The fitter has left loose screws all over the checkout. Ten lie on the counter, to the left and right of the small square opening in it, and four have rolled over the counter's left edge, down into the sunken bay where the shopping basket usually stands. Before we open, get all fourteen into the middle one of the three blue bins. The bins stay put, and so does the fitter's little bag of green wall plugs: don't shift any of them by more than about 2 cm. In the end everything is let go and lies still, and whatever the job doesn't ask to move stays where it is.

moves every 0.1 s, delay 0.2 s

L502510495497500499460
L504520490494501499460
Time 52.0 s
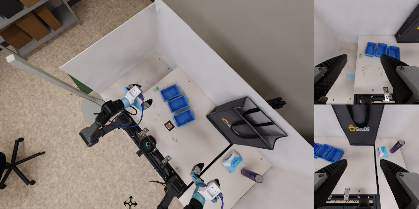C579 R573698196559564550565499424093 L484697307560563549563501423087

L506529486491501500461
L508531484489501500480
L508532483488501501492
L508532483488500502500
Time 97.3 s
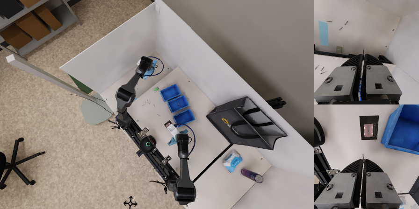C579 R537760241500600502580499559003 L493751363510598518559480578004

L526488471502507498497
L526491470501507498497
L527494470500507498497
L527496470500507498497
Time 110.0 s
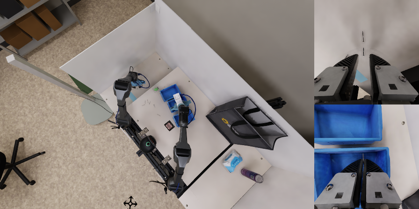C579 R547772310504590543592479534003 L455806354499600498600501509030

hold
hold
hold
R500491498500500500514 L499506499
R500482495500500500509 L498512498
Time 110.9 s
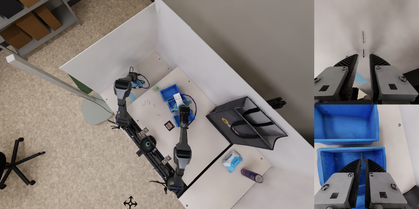C579 R547764307505590542592480534012 L455809354499600498600501509030

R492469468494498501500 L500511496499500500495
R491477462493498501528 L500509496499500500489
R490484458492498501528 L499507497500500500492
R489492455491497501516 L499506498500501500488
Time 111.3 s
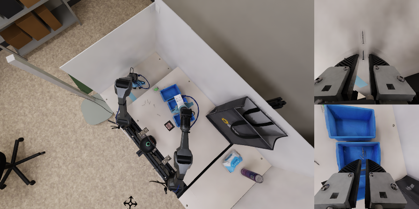C579 R546752299504592539592481535024 L455812354499600497600501510022

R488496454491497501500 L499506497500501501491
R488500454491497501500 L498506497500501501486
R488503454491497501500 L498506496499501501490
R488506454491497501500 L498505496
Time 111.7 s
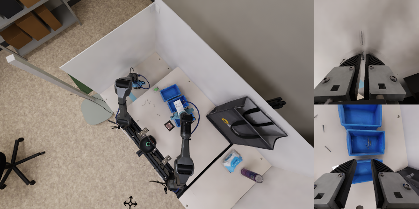C579 R544748285503594533591484537040 L455812355500600498600500510004

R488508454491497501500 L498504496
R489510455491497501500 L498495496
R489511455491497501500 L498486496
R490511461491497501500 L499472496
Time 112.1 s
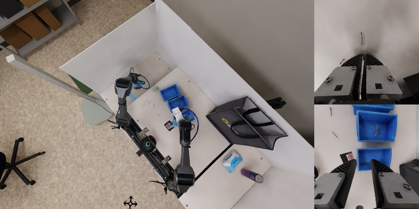C579 R541750270502597524591488540040 L455812355500600498600500510004

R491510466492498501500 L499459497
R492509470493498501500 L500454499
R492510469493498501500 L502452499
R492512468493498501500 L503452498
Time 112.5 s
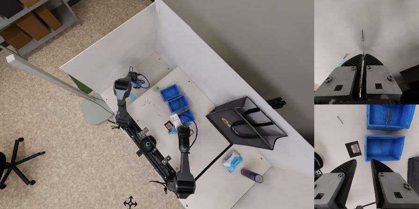C579 R538753257501599517590492542040 L455801354500600497600500509004

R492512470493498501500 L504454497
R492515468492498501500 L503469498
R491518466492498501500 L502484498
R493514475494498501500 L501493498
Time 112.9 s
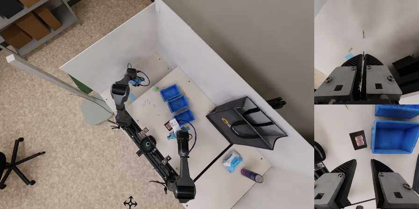C579 R537756248501599510590495543040 L456789354500600497600500510004

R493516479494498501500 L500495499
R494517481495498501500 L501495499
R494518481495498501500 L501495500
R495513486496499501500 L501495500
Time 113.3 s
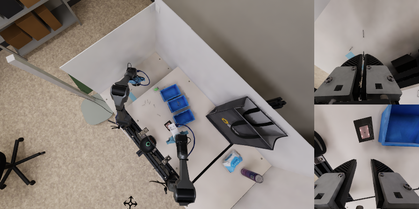C579 R535762239500600503589498545040 L456789353500600496600500510004

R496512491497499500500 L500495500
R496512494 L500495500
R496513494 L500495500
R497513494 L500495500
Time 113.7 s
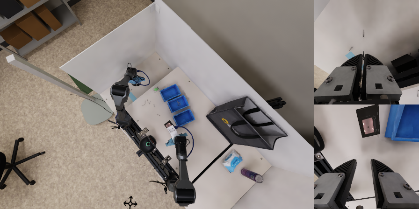C579 R535765237500600502589499546040 L456789353500600496600500510004

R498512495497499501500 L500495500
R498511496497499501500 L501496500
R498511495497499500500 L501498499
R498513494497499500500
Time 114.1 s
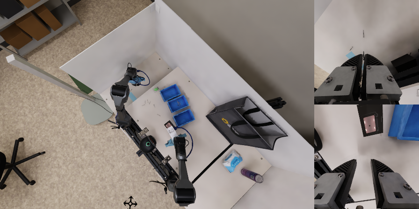C579 R534768236500600502589499546040 L456788353499600497600501509004

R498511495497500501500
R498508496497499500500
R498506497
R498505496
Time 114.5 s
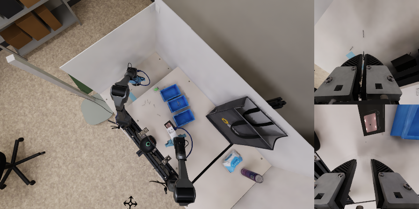C579 R534769235500600501589499546040 L456787354499600497600501509004

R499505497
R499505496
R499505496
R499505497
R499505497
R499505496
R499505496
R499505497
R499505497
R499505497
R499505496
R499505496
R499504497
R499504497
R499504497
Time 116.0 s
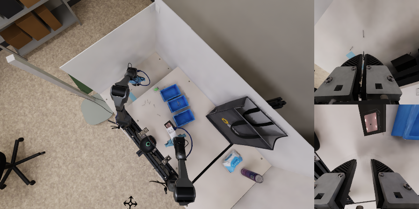C579 R534770235500600500589500546040 L456787353499600497600501509004

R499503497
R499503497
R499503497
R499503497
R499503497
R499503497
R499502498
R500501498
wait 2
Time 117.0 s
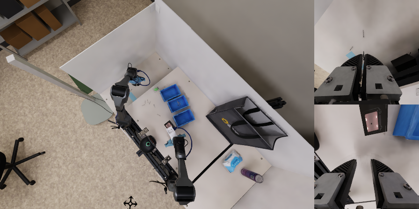C579 R534770235500600500588500547040 L456787353499600497600501509004

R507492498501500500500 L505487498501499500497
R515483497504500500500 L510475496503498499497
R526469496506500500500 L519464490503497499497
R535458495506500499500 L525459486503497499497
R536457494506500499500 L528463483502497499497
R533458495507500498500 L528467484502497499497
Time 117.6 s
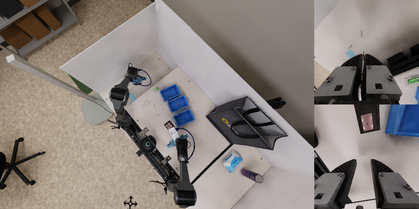C579 R541764234501600505589497546040 L462777351500600502599500511004

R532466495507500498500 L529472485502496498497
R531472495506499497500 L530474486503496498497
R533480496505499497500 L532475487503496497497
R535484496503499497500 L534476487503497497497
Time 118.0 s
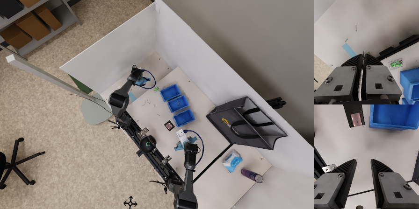C579 R552753233504599512589491546040 L471768345501600503599499514004

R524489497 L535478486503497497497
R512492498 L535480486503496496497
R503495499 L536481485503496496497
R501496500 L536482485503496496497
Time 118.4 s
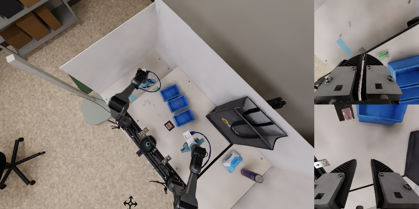C579 R561750231506599514588488546040 L484761339504600507598495518004

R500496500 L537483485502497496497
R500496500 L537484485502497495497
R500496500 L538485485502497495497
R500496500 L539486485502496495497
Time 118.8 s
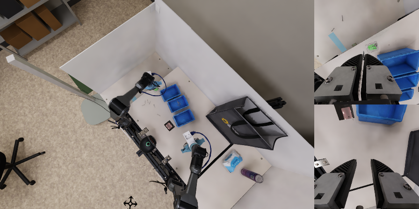C579 R561750231506599513588489546040 L494757333506599508598492520004

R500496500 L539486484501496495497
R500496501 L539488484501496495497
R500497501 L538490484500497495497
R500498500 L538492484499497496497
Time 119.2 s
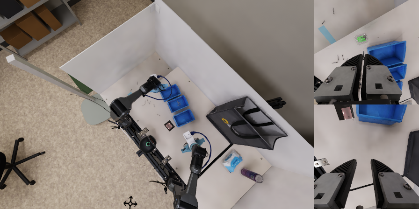C579 R561749232506599514588488547040 L508752326512599511596485524004

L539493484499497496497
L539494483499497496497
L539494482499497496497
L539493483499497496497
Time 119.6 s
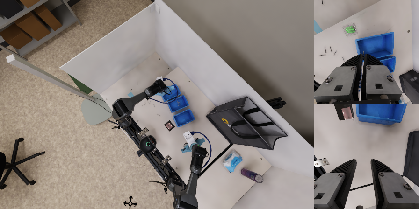C579 R561749231506599513588488547040 L519750321516598511595481526004

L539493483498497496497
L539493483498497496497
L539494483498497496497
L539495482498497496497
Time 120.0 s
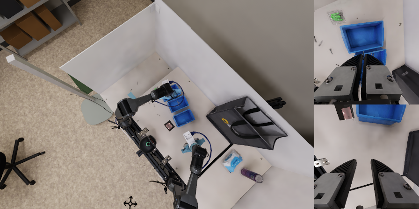C579 R561749231506599514588488546040 L531747314521597511593477529004

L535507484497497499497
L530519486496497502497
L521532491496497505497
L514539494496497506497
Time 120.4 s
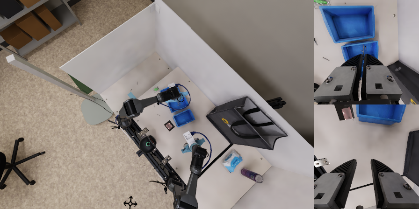C579 R561749231506599514588488546040 L543748309523597509591475532004

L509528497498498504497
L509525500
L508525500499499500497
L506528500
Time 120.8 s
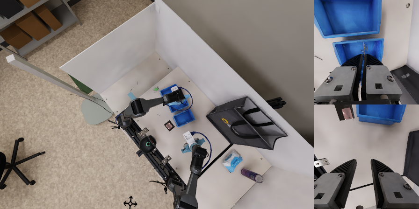C579 R561749231506599514588488546040 L546758307517598506592482535004

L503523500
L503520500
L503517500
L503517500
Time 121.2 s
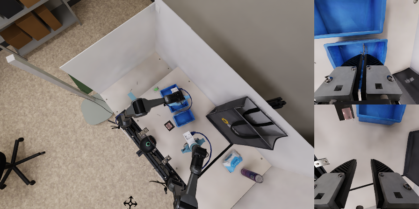C579 R561749231506599514588488546040 L546764307517598506592482536004

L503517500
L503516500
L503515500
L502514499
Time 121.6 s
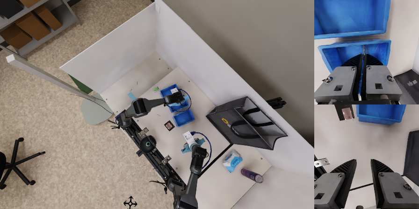C579 R561749231506599514588488546040 L546768307517598506592482536004

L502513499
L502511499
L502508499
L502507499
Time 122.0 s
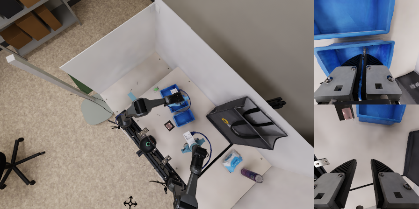C579 R561749231506599514588488546040 L546770307517598506592482536004

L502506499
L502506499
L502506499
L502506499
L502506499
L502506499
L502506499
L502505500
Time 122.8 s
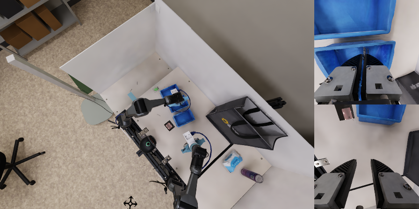C579 R561749231506599514588488546040 L546771307517598506592482536004

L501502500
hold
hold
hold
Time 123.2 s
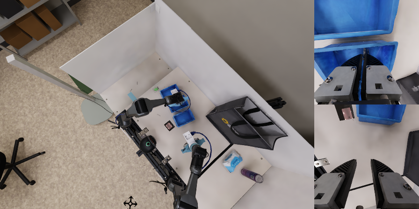C579 R561749231506599514588488546040 L546772307516598506592483536004

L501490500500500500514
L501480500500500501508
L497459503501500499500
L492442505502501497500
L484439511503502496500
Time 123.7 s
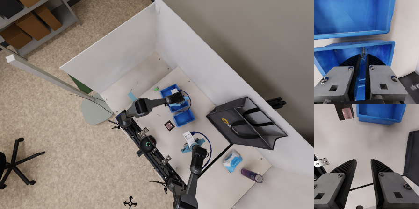C579 R561749231506599514588488546040 L546766307516598506592483536012

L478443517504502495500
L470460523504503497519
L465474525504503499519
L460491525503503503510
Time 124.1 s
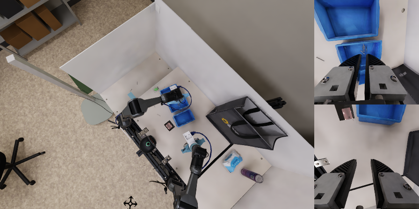C579 R561749231506599514588488546040 L542751311521597509591477534020

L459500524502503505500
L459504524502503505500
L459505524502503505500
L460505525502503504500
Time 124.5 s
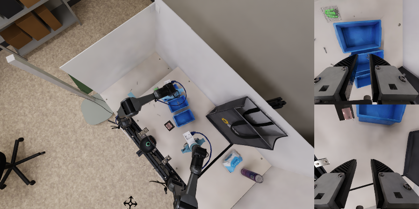C579 R561749231506599514588488546040 L529750319518598510593480531030

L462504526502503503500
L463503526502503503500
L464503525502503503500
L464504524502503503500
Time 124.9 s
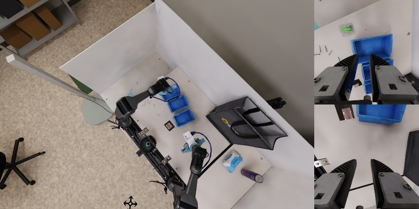C579 R561749231506599514588488546040 L516753326513599510594485529030

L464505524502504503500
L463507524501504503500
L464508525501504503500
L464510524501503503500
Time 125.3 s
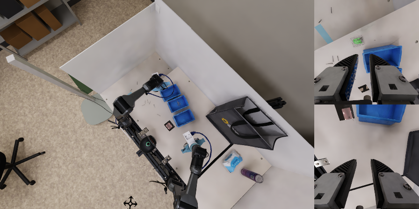C579 R561749231506599514588488546040 L504756334509599510596489527030

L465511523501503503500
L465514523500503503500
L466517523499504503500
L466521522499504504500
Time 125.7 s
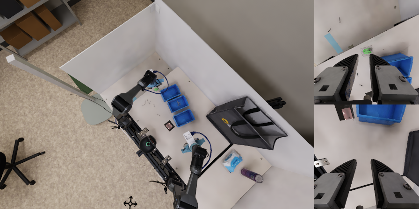C579 R561749231506599514588488546040 L493759341506599510597492525030

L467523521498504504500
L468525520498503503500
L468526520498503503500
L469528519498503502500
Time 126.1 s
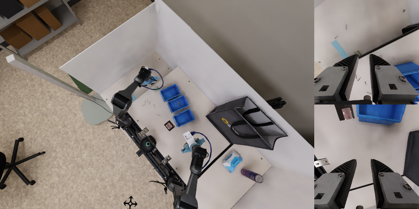C579 R561749231506599514588488546040 L481767349502600507598496522030

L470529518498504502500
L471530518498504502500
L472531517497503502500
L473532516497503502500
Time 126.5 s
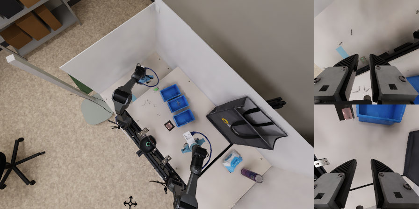C579 R561749231506599514588488546040 L472776354501600505598498519030

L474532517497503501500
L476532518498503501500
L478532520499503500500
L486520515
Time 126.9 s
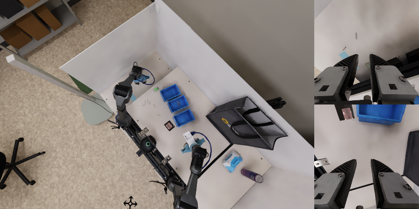C579 R561749231506599514588488546040 L464788358499600499599501516030

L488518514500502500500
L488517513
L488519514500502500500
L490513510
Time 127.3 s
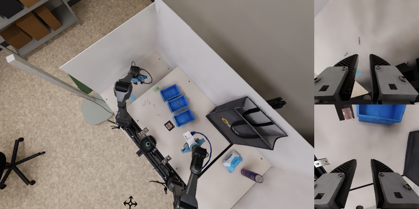C579 R561749231506599514588488546040 L459796361498600498599502514030

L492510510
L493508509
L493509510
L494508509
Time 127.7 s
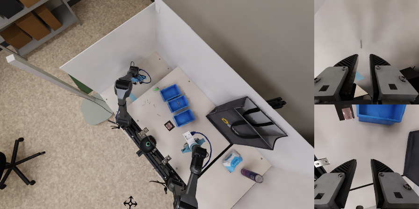C579 R561749231506599514588488546040 L457801362498600497599502513030

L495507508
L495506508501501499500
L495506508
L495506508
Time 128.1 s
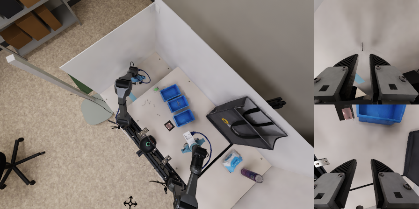C579 R561749231506599514588488546040 L455804363498600496599502513030

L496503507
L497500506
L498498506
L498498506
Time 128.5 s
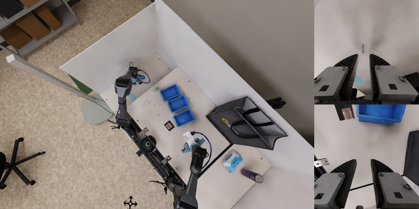C579 R561749231506599514588488546040 L455806363499600496599502512030

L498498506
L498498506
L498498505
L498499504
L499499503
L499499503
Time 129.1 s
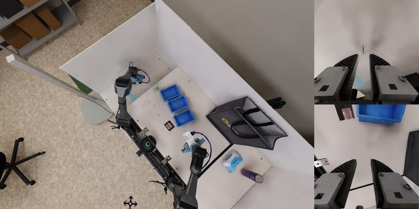C579 R561749231506599514588488546040 L454806364499600497599502512030

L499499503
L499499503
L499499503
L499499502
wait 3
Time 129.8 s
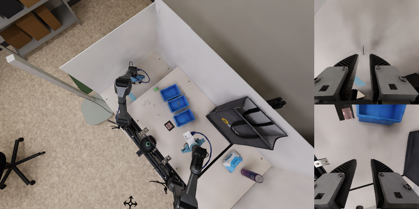C579 R561749231506599514588488546040 L454806365499600497599501512030

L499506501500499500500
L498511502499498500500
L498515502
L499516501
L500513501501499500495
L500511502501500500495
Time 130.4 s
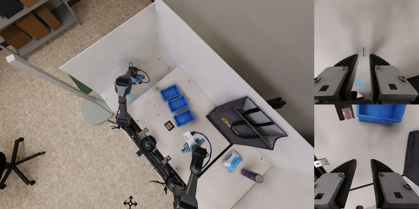C579 R561749231506599514588488546040 L454810365499600496599502513030

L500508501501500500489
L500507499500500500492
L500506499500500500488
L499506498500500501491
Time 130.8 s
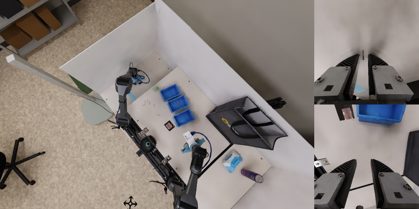C579 R561749231506599514588488546040 L454812366500600498599501514016

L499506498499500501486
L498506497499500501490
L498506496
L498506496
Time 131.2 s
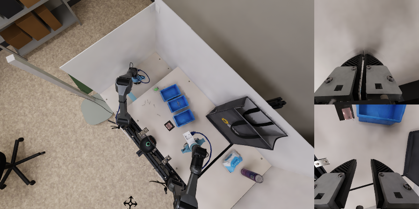C579 R561749231506599514588488546040 L454812366500600498599500514004

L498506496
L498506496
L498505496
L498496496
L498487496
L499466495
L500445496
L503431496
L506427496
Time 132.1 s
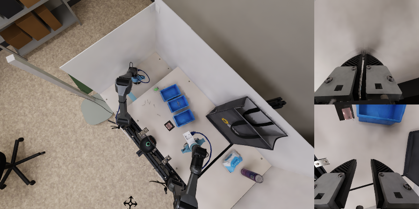C579 R561749231506599514588488546040 L454806365499600497599501514004

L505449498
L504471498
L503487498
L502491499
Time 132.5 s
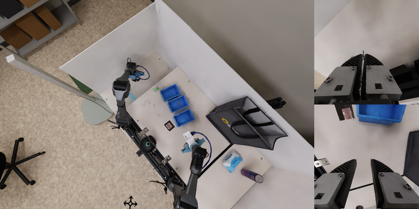C579 R561749231506599514588488546040 L455790365500600497599501515004

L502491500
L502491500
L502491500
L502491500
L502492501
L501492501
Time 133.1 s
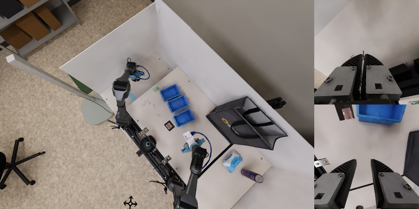C579 R561749231506599514588488546040 L455790365499600496599501515004

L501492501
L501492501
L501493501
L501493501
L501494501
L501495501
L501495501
